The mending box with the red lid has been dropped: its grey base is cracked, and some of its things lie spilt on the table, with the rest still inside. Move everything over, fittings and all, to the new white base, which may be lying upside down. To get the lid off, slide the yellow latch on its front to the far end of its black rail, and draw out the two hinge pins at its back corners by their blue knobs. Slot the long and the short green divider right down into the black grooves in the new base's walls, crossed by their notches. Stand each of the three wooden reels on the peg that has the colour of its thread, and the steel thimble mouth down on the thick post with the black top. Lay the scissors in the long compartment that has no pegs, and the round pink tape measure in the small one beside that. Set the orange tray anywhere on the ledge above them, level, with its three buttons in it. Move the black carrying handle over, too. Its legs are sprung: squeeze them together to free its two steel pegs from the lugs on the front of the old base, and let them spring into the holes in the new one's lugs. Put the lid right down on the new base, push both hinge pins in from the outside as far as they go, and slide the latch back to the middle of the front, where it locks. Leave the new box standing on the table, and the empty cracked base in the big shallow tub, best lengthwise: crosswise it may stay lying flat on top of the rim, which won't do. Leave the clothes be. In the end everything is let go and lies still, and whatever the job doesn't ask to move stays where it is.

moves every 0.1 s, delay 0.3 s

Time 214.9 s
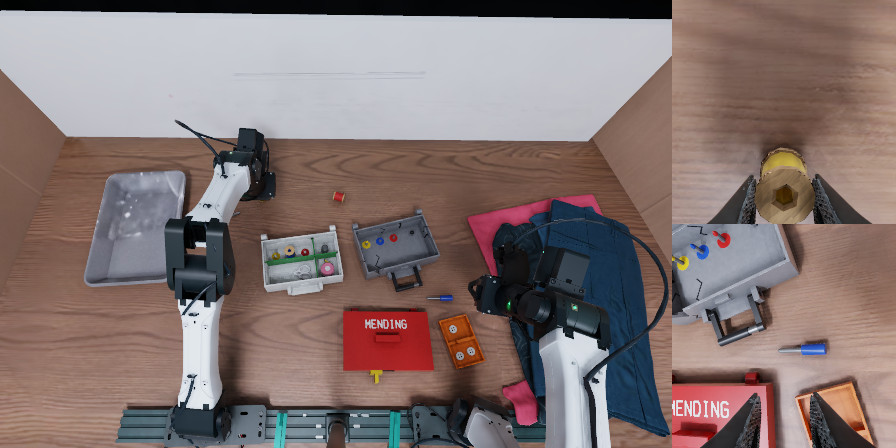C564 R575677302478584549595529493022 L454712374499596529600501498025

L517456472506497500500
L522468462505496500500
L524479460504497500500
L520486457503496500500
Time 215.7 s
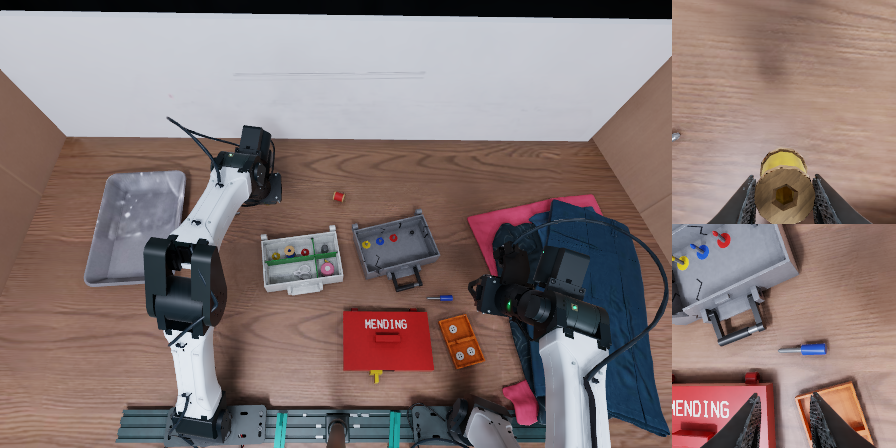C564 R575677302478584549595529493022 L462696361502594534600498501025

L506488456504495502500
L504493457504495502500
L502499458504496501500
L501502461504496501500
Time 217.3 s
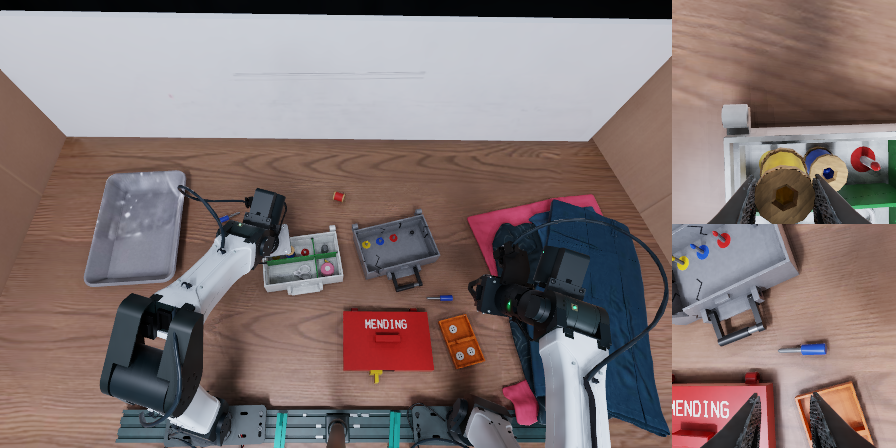C564 R575677302478584549595529493022 L467701333500591540599495510025

L498509491498499503500
L498508492498500503500
L498508492499500503500
L498508492499500503500
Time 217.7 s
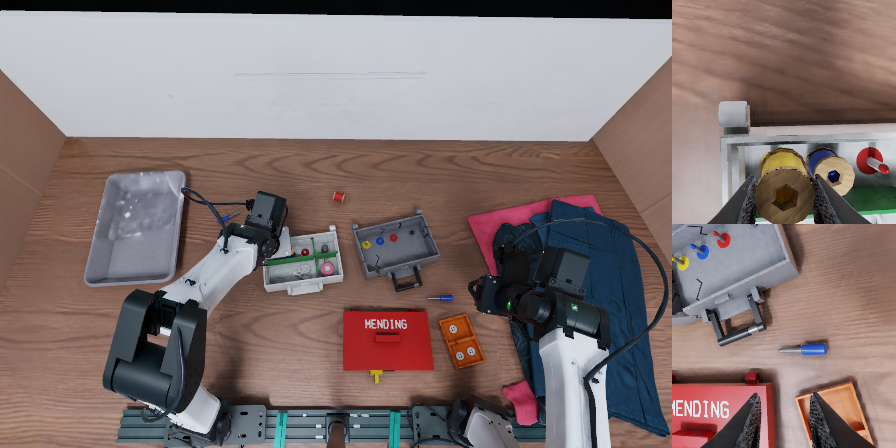C564 R575677302478584549595529493022 L467703333500592540599496510025

L498507491498500503500
L498504494499500503500
L499502497
L499502497
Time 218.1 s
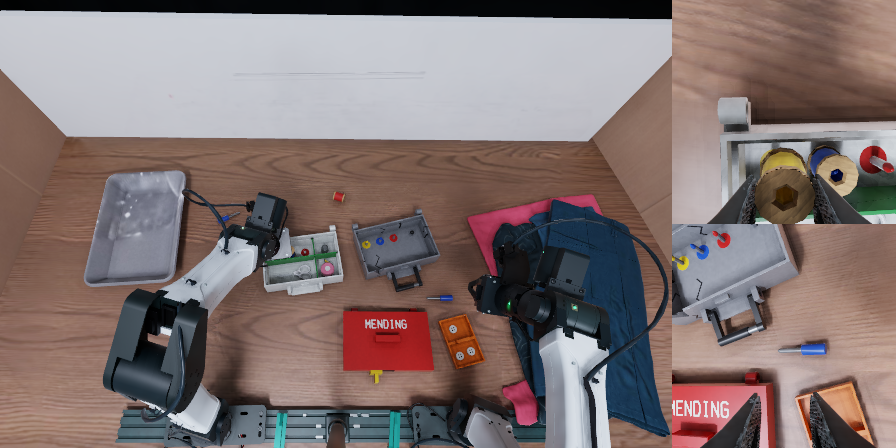C564 R575677302478584549595529493022 L467704332500592539599496510025

hold
hold
hold
hold
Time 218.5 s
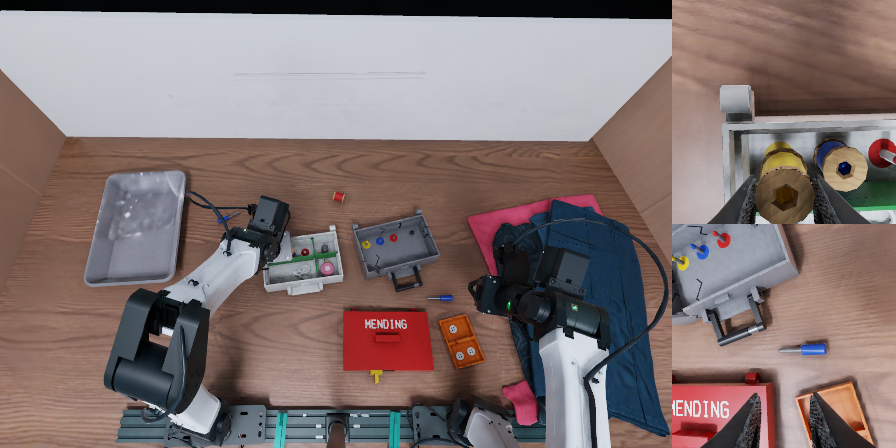C564 R575677302478584549595529493022 L467705331497592539599499510025

hold
L500502499499500500500
L500505498498500500500
L499508498
L499511498497500501500
L500515499496500501500
L500515500497500501500
L500513500
L500513499497500501500
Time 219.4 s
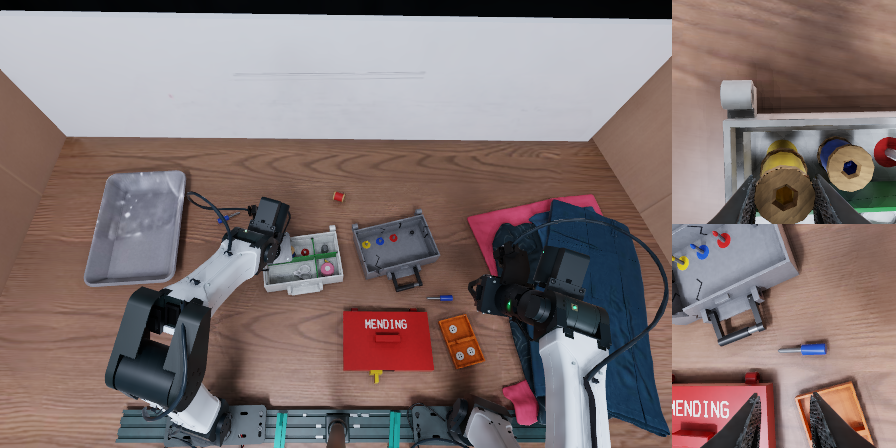C564 R575677302478584549595529493022 L467707330497593537599499510025

L500513499496500501500
L500513499496500501500
L500511500
L501507501
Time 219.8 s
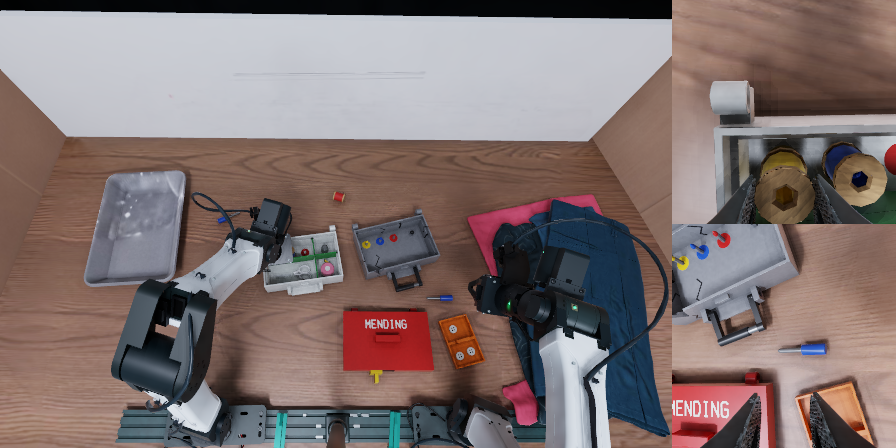C564 R575677302478584549595529493022 L467710331496593536599500510025

L501504501
L501503501
L501503501
L501503501
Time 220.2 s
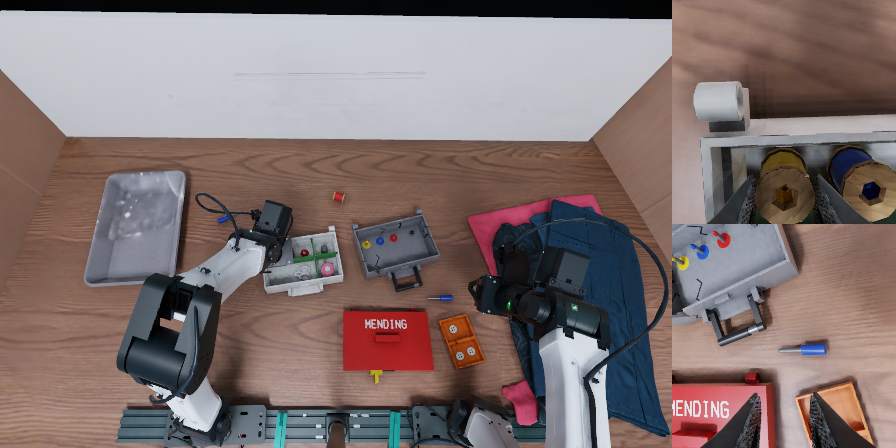C564 R575677302478584549595529493022 L466713330495594534599501510025

L501503501
L501503501
L501502501
L501502502
L501502502
L501502501
L501502500
L501502500
L501502500
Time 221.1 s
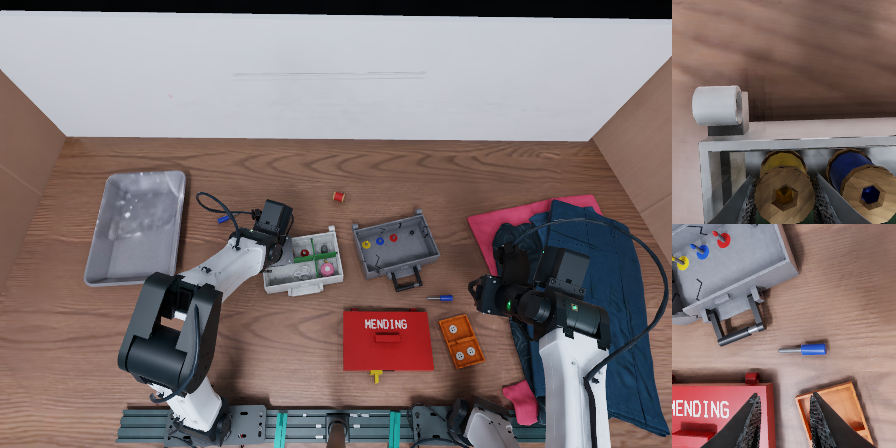C564 R575677302478584549595529493022 L466713330495594534599502511025

L501502500
L501502500
L501502500499501499514
L501502500499501499505
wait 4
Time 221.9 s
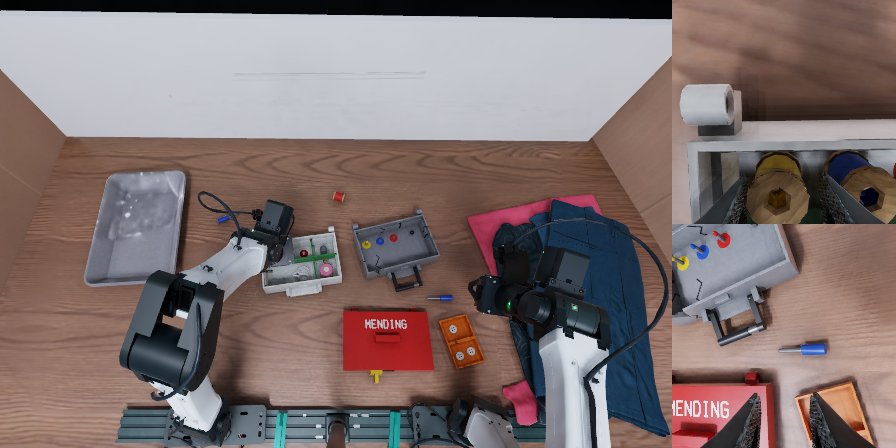C564 R575677302478584549595529493022 L467714330494594533599502511030

L501498500
R491501512503495501527 L501492501502501499500
R483503524505490502527 L502486502504500498500
R477506529506487503513 L502481502505500498500
R472508530505486504500 L502476502506500498500
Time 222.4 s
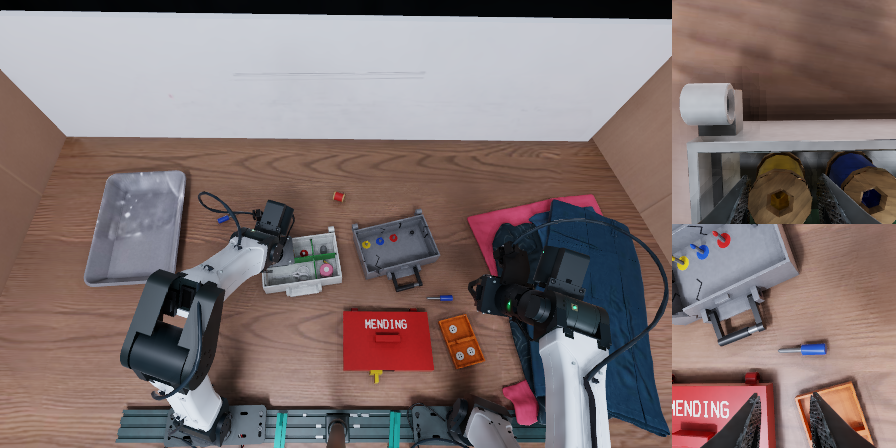C564 R575677303478584550596529494029 L467714330494594533599502510030

R470506531506485504500 L503470501506500497500
R471507528505485504500 L502469500506500498500
R472506529506485504500 L501469501507500498500
R471503532508484504500 L501469502507500498500
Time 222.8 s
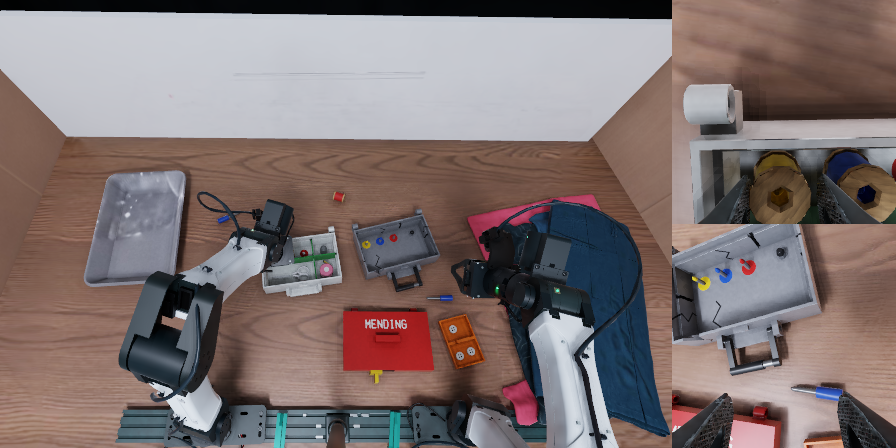C564 R570678313471579554595529508049 L467712330495594534599502510030

R471501532509483504500 L500470501507499498500
R471499534509483504500 L497470496505500500500
R470498535510482504500 L493470491502500501500
R470498534510483503500 L491470490502500502500
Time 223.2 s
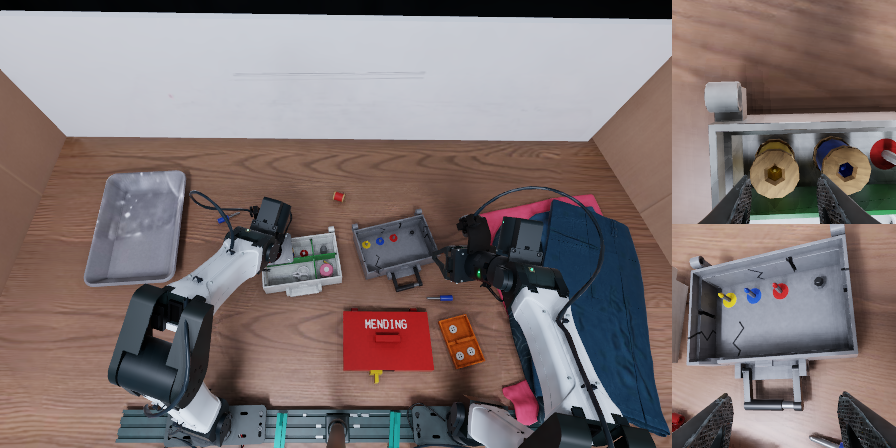C564 R562682323461575554592531523049 L467707330497593536600499510030

R470499533510483503500 L487468489502501503500
R469499534510482503500 L481466487503501504500
R471499533509483503500 L478466488504501505500
R470500533509482503500 L475467485503501505500
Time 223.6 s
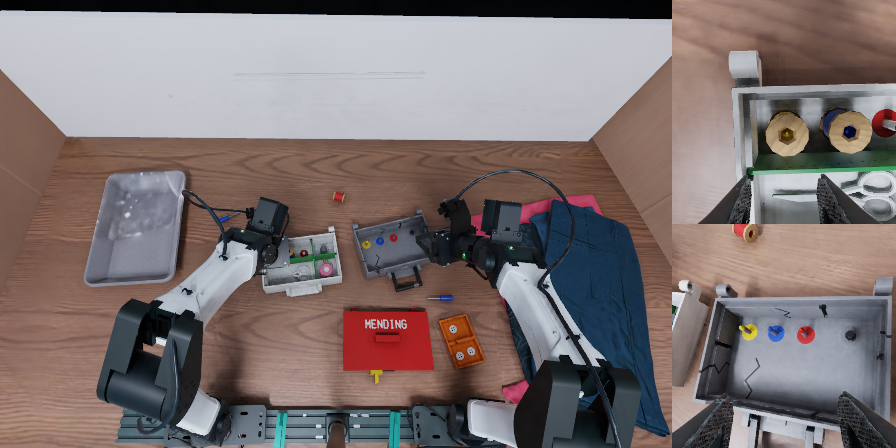C564 R554684334451569553586531539049 L465702325496595532600501509030

R469499534510482504500 L470472478501501507500
R470499533511482504500 L469475478502501507500
R469500532511482504500 L467477475502501508500
R468501533511481503500 L465480471500501509500
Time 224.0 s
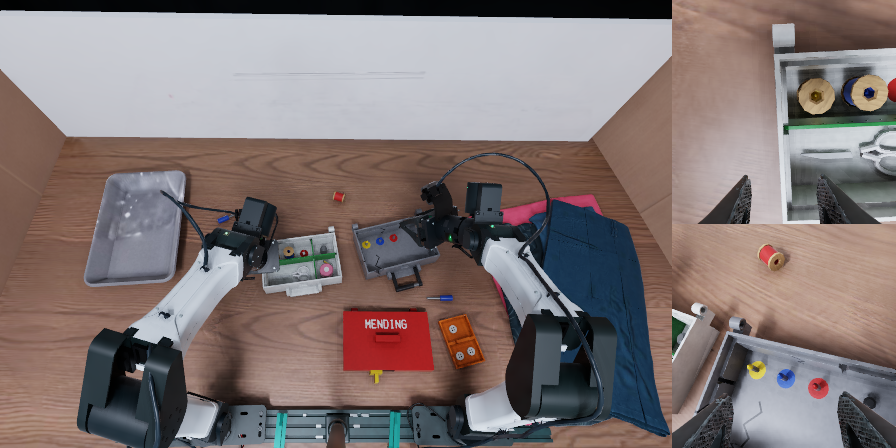C564 R546685345441563551579530554049 L460695319494595530600504507030

R469501532510482503500 L465482472499501509500
R469502531511482503500 L465482473500501509500
R469504531511481504500 L464482471499502509500
R471505528510482504500 L466483472499502509500
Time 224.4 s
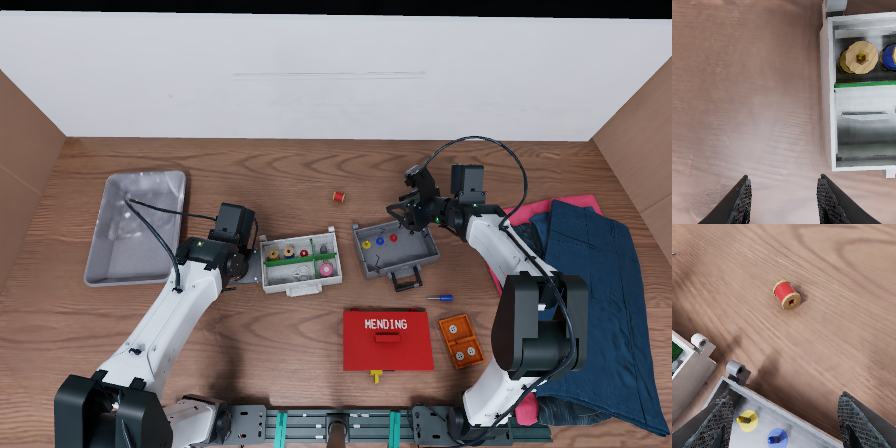C564 R537687358431556545566525570049 L450688310489596527599509505030

R472510524510482504500 L466483472500502510500
R473514520510481504500 L466484470499502510500
R474515517509482503500 L467485470498502510500
R475523514510481504500 L476489480500502508500
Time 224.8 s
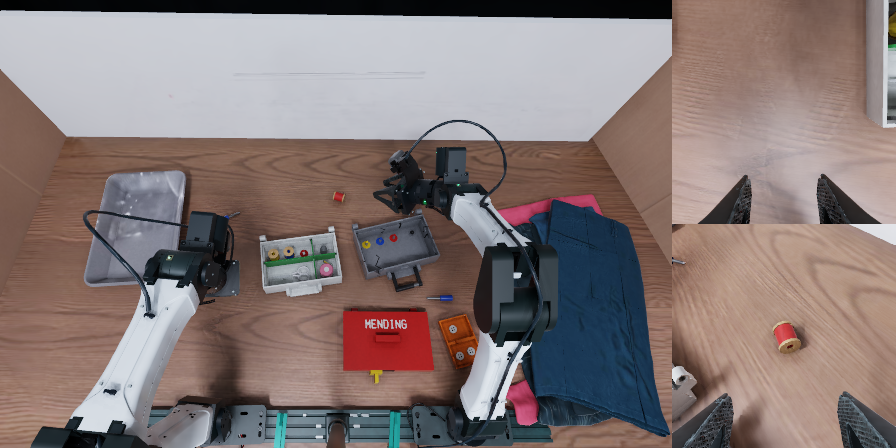C564 R529688369423550540554519582049 L441683302485596525599515504030

R476526512511480504500 L486494489500502506500
R479526508509482504500 L491498492500501505500
R481524504508485503500 L493499493500500504500
R482519501507488503500 L493499493500499504500
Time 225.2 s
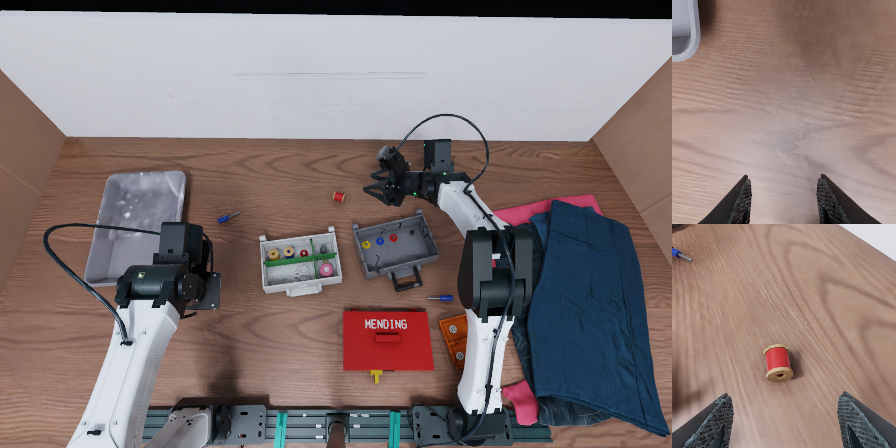C564 R524694375417545532542513590049 L434679297481595524598519502030

R484515499506490503500 L492499493501498504500
R486515498504492503500 L494498495501498503500
R488514499503493502500 L496498497
R489513499503494502500 L498499499
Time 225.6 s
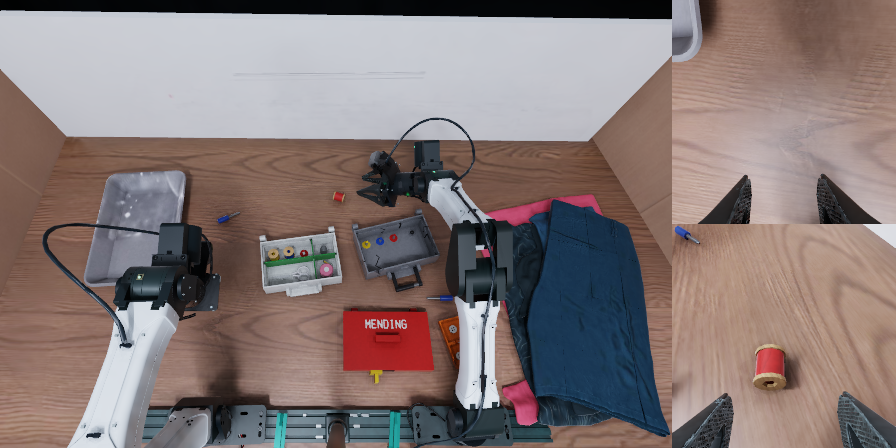C564 R520701378413542525531508595049 L434679296480595524598520500030

R489512499502494502500
R489512498502495502500
R489513498502495502500
R490512498501495502500
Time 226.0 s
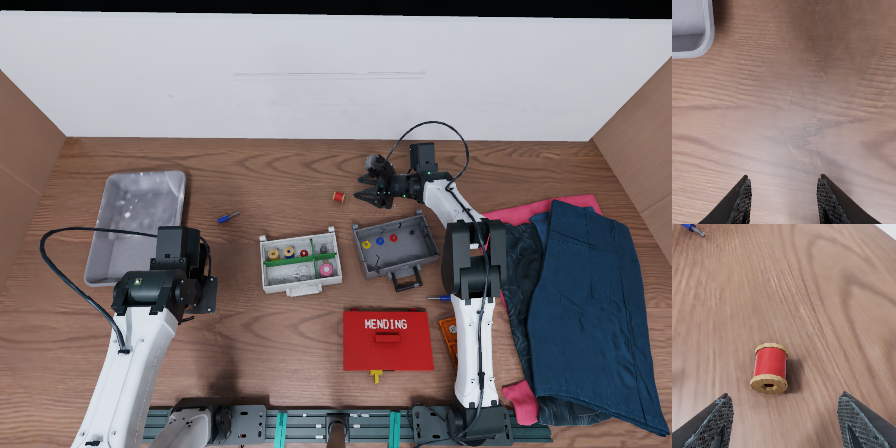C564 R518704378411541522526505596049 L433679295478594524597523501030

R492510498500496502500
R493507498500496502500
R494506497500497502500
R494506497500497502500
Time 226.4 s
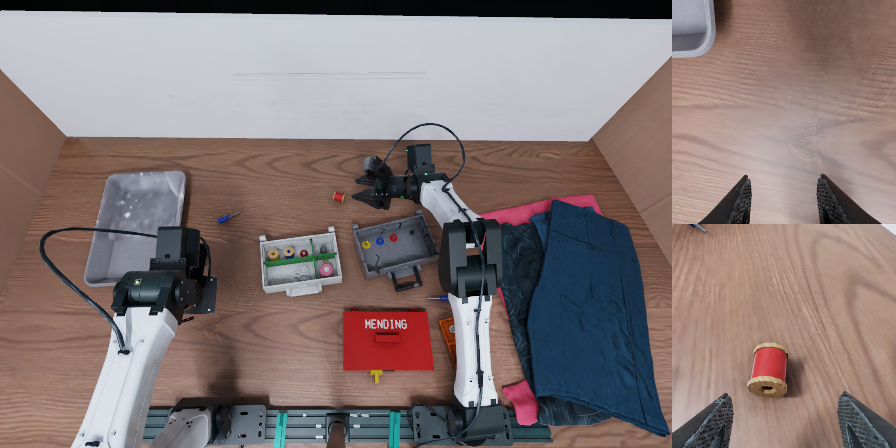C564 R517707378411540521524504597049 L432679295478594524597523501030

R494506496500497502500
R494506497
R496503499
R498500500
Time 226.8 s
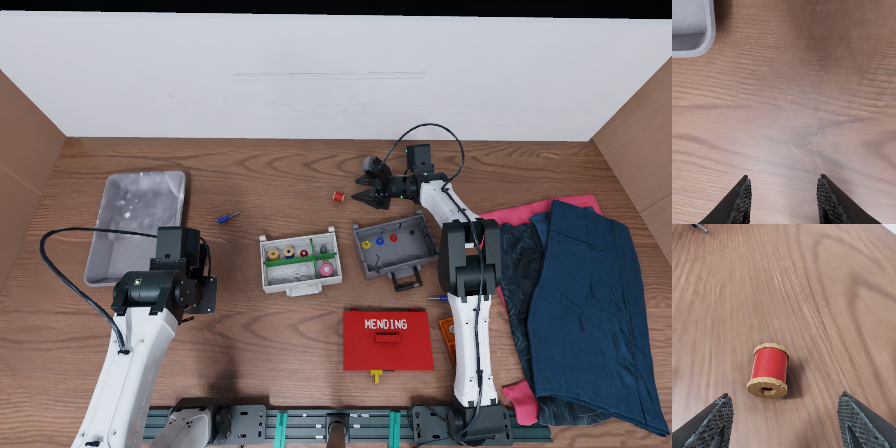C564 R517707378410539520523504597049 L432679295478594524597523501030

R500498501
R501498502
R501498501
hold
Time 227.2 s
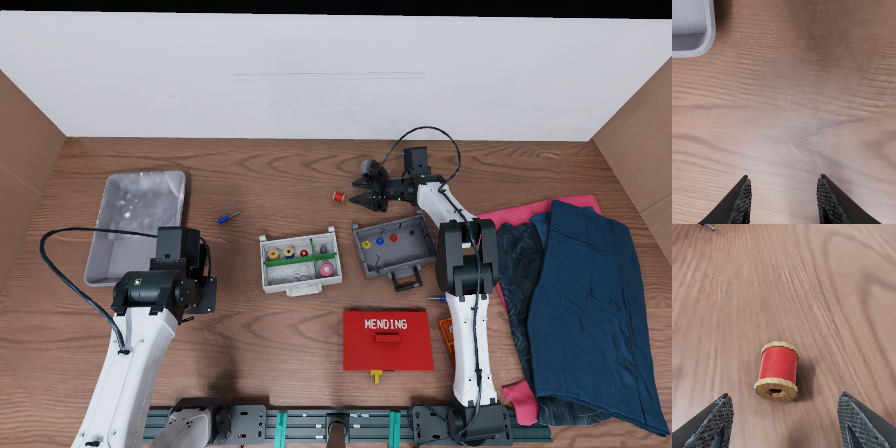C564 R515709377409538518521504598049 L432679295478594524597523501030

hold
hold
R498502499500503499500
R496504499500504499500
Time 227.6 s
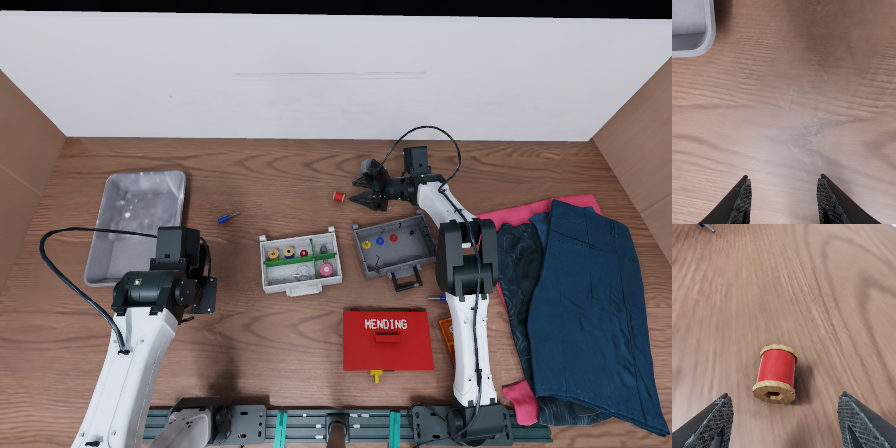C564 R515708377409538518521504598049 L432679295478594524597523501030

R494508494496506499500
R493502494495507498500
R493497495495508498500
R494489499497508498500
R497482501499507499500
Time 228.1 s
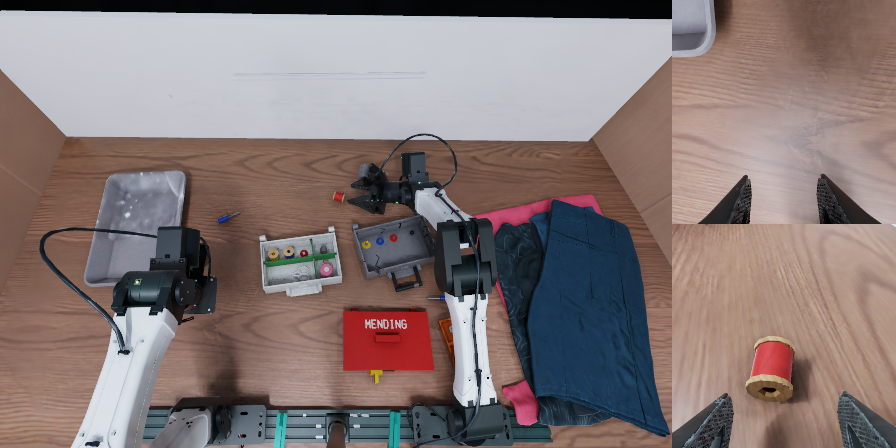C564 R514714377410538521523502597049 L432679295478594524597523502030

R500480502499506499500
R502481502499504499500
R502483502499503499500
R501483502500503499500
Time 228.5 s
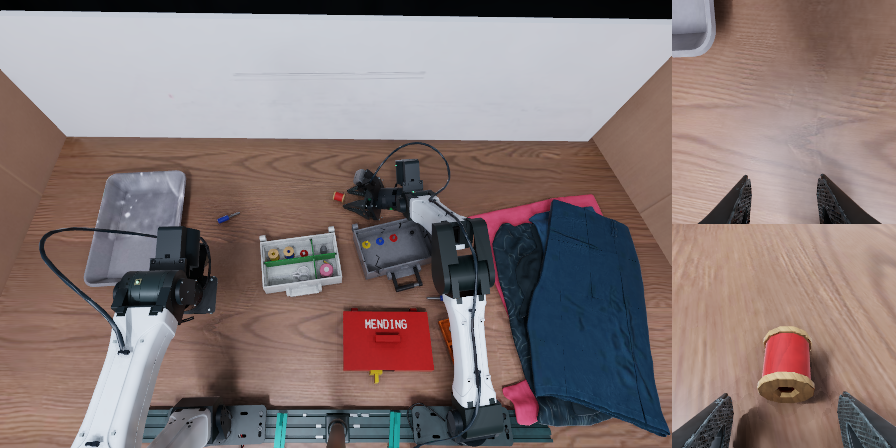C564 R512716376411539524527503596049 L432679295478594524597523502030

R501482502500503499500
R501484501
R500490501
hold
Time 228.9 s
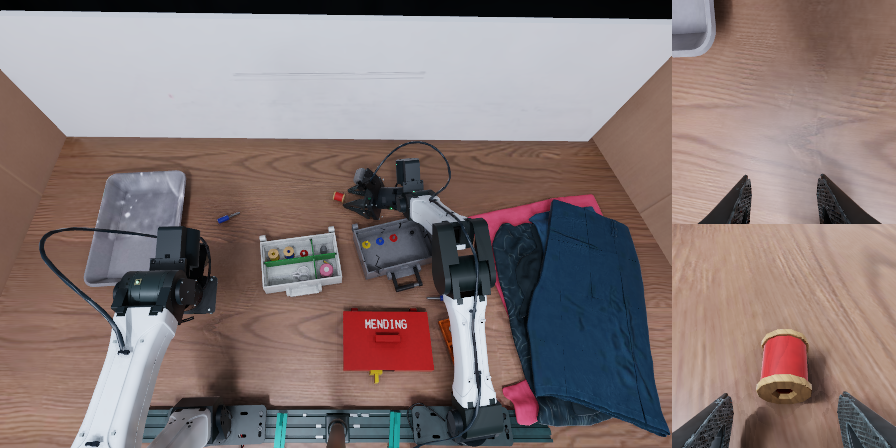C564 R512713376412539525529504596049 L432679295478594524597523502030

R500506497
R500506497
R500504498
R499502500
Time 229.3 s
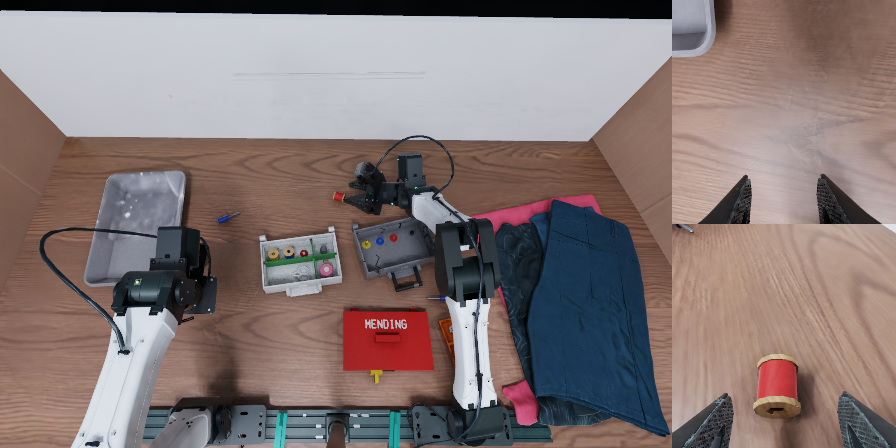C564 R512710377412539527531503595049 L432679295478594524597523502030

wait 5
R497505501502499500500
R495507501503499501500
R493510502504499501500
R495512499
R496518497
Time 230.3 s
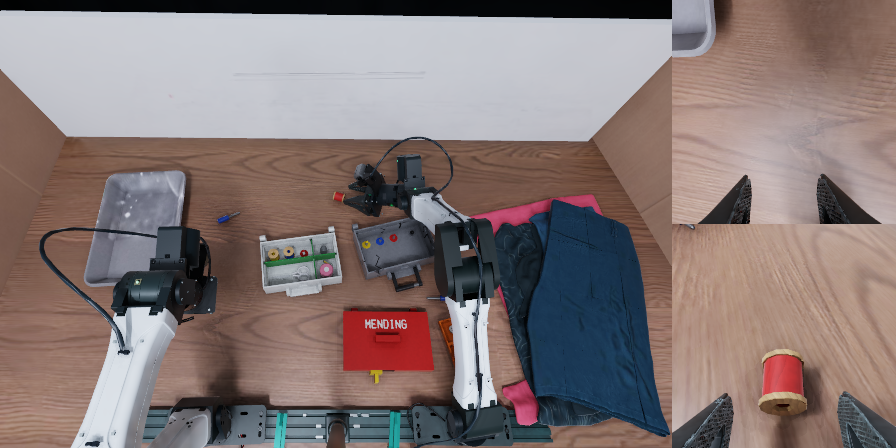C564 R512710377412539527530503595049 L432679295478594524597523502030

R496521497499499500500
R496524498
R495526497499499500500
R497524497
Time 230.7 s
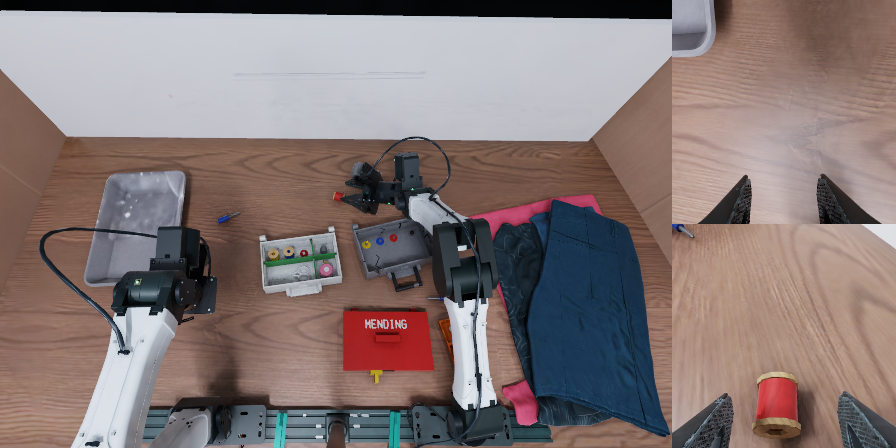C564 R510708378411537528529498596049 L432679295478594524597523502030

R498520497
R500518497
R501519497
R501519497497500499500
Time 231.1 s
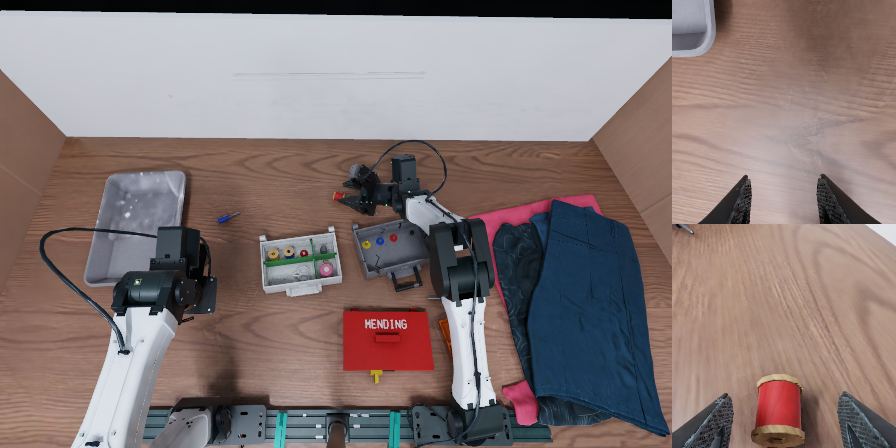C564 R508710378411536528528496596049 L432679295478594524597523502030

R501519497
R500516497
R500510498
R500503500
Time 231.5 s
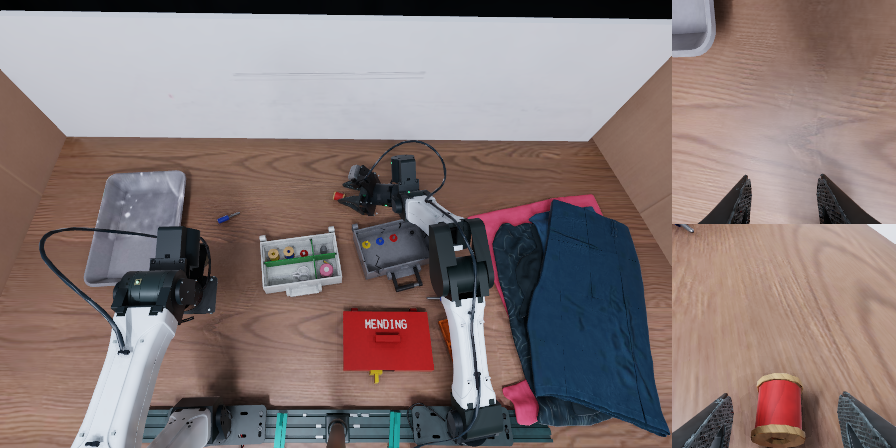C564 R508712377411537527528497596049 L432679295478594524597523502030

hold
hold
R500500500500500500470
R500500500500500500470
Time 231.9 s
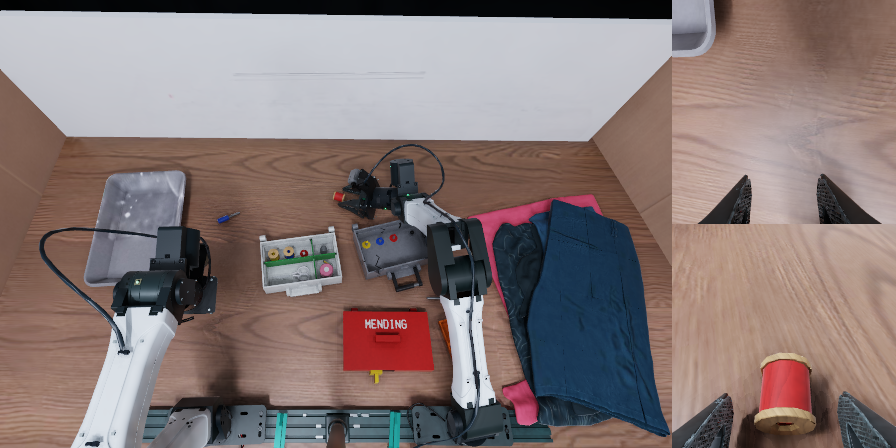C564 R508715377411537527528498596049 L432679295478594524597523502030

R500500500500500500485
R500500500500500500494
R500500500500500500494
R500500500500500500494
